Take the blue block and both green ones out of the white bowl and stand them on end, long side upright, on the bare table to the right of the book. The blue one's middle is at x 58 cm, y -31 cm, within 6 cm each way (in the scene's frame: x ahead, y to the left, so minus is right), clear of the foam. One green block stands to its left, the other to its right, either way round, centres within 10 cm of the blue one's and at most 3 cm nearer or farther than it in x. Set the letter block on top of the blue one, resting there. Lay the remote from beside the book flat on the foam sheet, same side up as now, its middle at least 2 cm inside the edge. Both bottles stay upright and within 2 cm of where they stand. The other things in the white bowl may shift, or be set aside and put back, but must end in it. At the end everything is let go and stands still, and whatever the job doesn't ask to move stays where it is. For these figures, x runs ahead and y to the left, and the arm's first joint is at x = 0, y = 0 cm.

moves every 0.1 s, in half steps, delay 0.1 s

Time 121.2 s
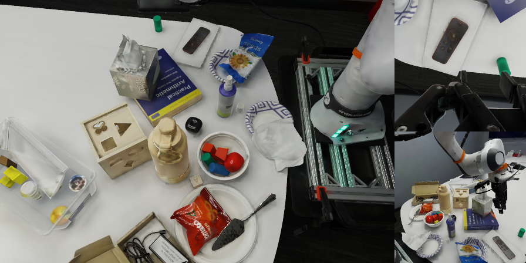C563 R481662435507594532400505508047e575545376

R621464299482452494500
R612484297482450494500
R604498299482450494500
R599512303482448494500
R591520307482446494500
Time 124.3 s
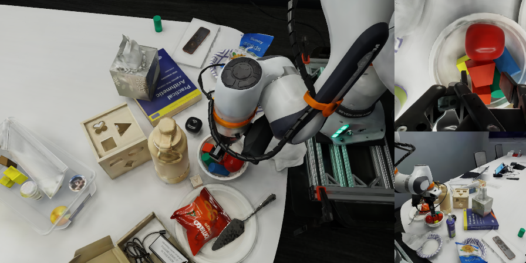C563 R518693332500600501445501416047e588540356

R502496504
R500496503
R500496503
hold
hold
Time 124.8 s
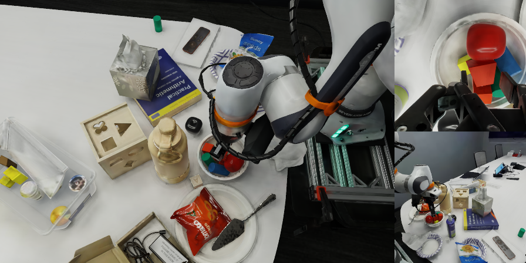C563 R518693332499600501445500416047e588539356

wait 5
R502504497
R506508495
R503508495
R501508498
R498520499
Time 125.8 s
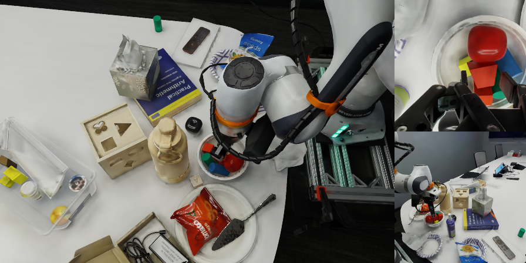C563 R519693332500600501446501416047e588539356

R498536499
R498544496
R496550495
R496548492497506500500
R494542491496506502500
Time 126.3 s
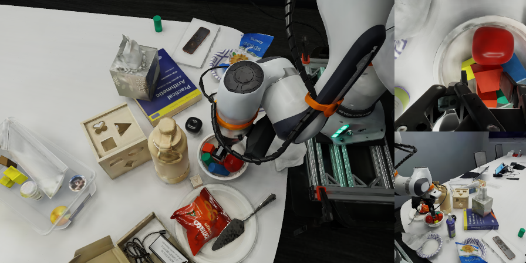C563 R519697333500600503447502415047e585540356

R491532491496506502500
R491524491496504502500
R495522494
R495522494
R495522494
R495522494
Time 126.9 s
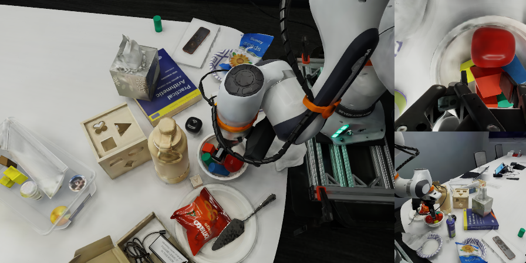C563 R519698333499600502446501416047e582541356

R498522496
R500522497
R500522497
R500522497
R501522498
R500496497
R499472494
R499474494500504497511
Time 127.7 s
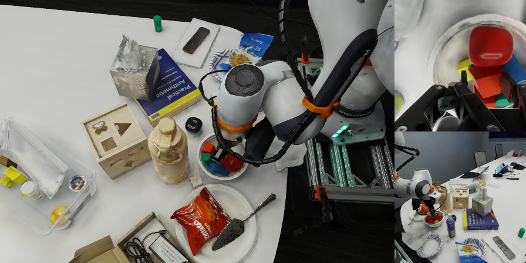C563 R518698332498600501446500416047e582541356

R497474493500502497511
R497480493498502499509
R499486494
R499490494
R499492494
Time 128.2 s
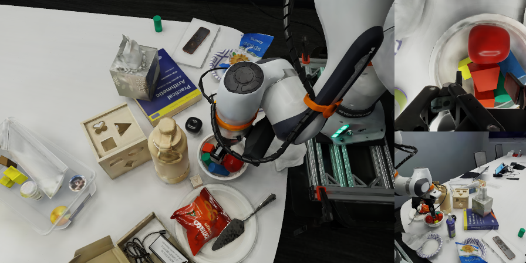C563 R518696332499600501445501416058e585540356

R499492494
R498492496
R498496496
hold
hold
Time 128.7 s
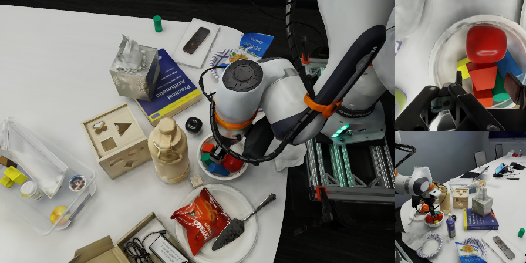C563 R518695332499600501445500417058e586540356

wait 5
R500514500500500500493
R499526502500500500493
R499530502500500500495
R497534500
R492532501
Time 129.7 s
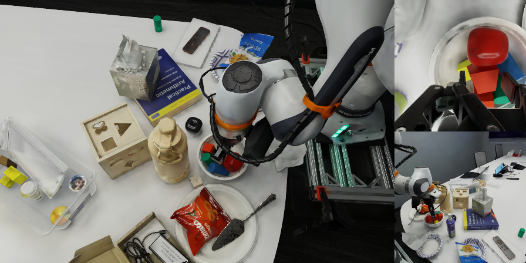C563 R519696332500600501445501416050e585540355

R489530502
R489524502
R489518502
R489514502
R489512502
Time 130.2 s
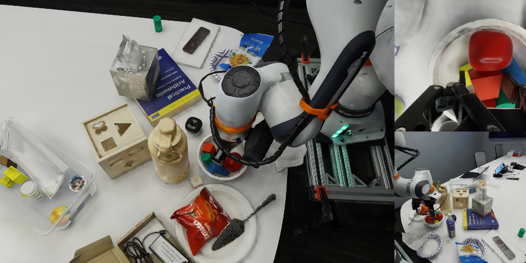C563 R519699332501600501446501416050e581541355

R489510502
R489510502
R492510501
R494508501
R496506502
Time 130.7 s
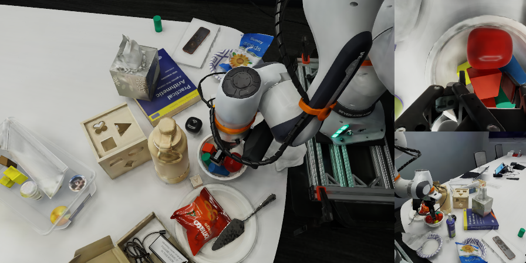C563 R518700332500600501445500417050e580542355

hold
hold
hold
hold
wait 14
R502498501500500500460
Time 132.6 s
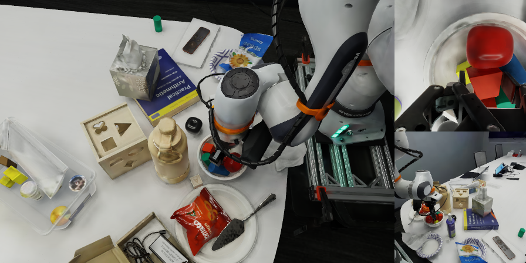C563 R518701332499600501445500417050e578542355

R502498501500500500460
R503498500500500500460
R503498500500500500461
R503498500500500500461
R503498500500500500461
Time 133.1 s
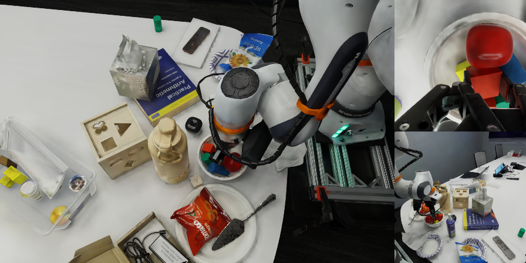C563 R518700332499600501445500417040e579542356

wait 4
R502484501
R500468500
R502452501
R502442501
R502426501
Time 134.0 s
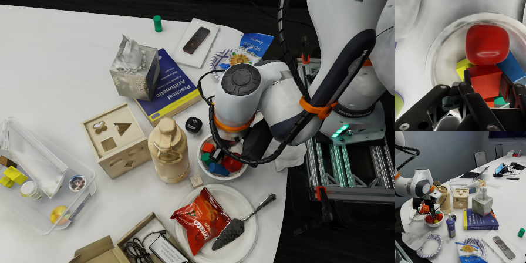C563 R517696332499600501444500417040e585540356

R504414501
R506432499
R506454495
R509480491
R510496490
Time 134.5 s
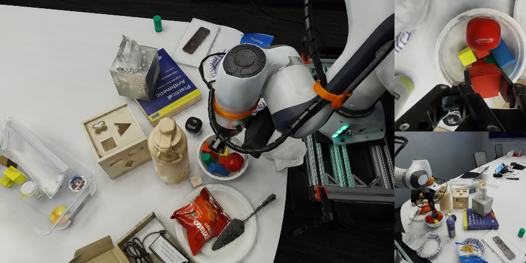C563 R517685333498600502444500417039e597538356

R505502489
R500502493
R498502496
R496502499
R496502499
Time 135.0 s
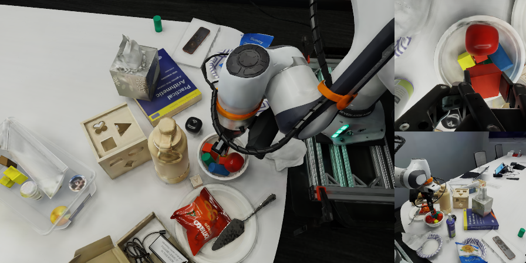C563 R518685332499600501445500417039e598538356

R496502499
R496502499
R497502498
R497502498
R497502498
R497502498
R497502498
R497502498
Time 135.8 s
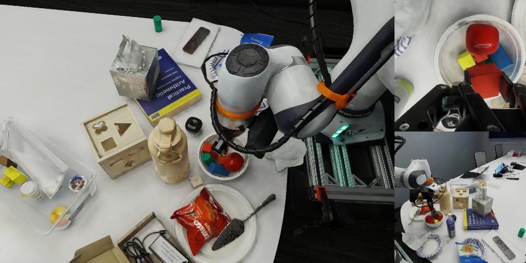C563 R518685332499600501445500417039e598538356

hold
hold
hold
hold
hold
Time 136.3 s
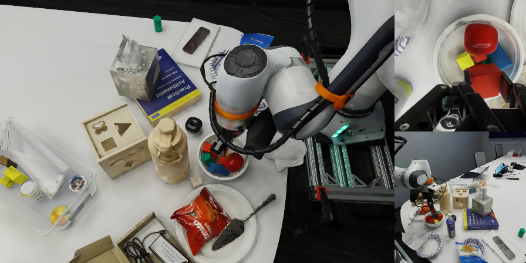C563 R518685332499600500445500417039e597538356

hold
R513510524511504498490
R525522545521510495490
R528542550522510496490
R528560547518510498490
R521568532510506500490
R512570518504504501490
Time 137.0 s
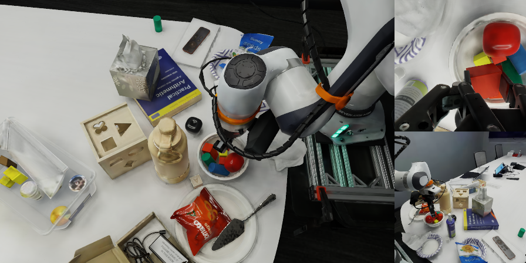C563 R521690338503599510442509419039e594539356

R505560506
R503548500
R498530496
R495516494
R493506495
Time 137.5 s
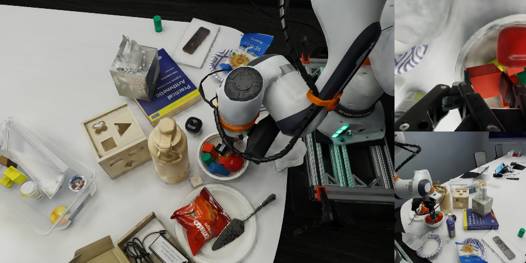C563 R523699340504599511441512420039e583541357

R493502495
R494502498501502506490
R495502497
R497502498
hold
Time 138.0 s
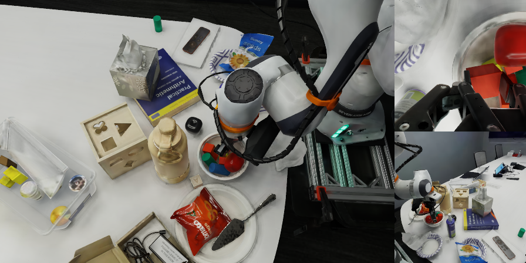C563 R522699339503599512441511420039e582541357

hold
hold
hold
hold
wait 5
R502500501500500500514
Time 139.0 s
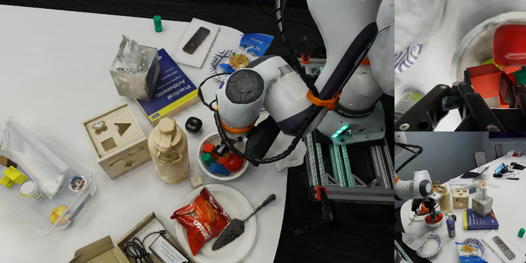C563 R522700339502599511440510420039e582541357

R502498501499500502509
R502498501499500502509
hold
R500466500
R498432496
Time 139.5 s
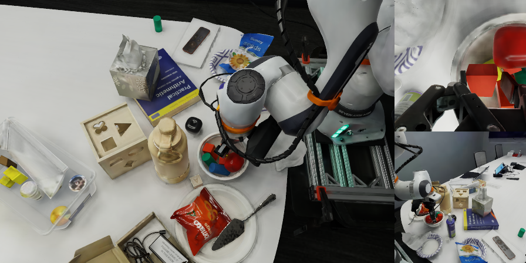C563 R522700339502599511440510420048e583541357

R487414476507476507500
R481406457514452515500
R475432428513430509486
R471462413512416501486
R475496428505420489488
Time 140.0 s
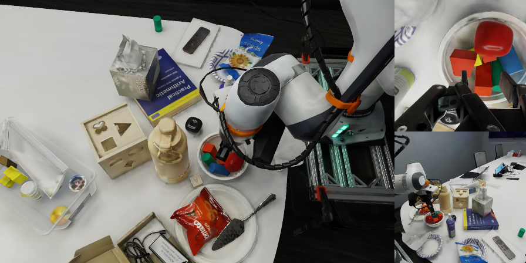C563 R518688330491599513463509407036e592539354

R473522444501430478500
R480542466498454479500
R485554477498472482500
R489546485499486487500
R489532487499492492500
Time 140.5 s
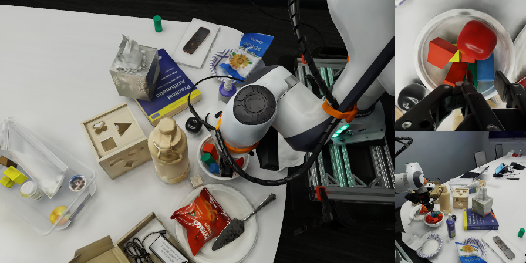C563 R516692324494599512491511401034e587540354

R488516489498496496500
R487506491
R486502492
R487502494
R489504495
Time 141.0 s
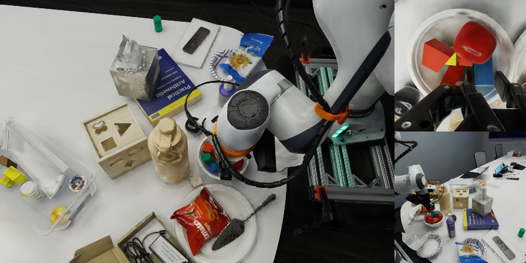C563 R515694323496599511492511401034e582541354

R493504495
R498504496
hold
hold
hold
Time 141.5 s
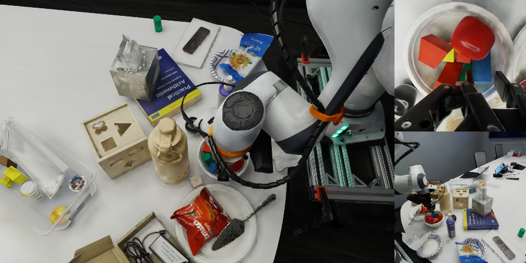C563 R514695323497599511493511401034e581542354

R503498502
R502498504
R502496504
R502496504
R503498502
R503498502
R503498502
R503496502
R503498502
R503498502
R503496502
R502496501
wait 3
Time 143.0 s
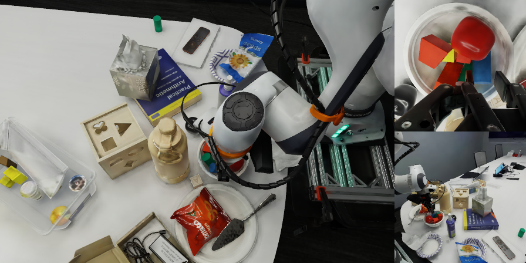C563 R515695323497599511494511401034e581542354

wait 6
R501514498
R500528500
R500540500
R497552498
R495556494
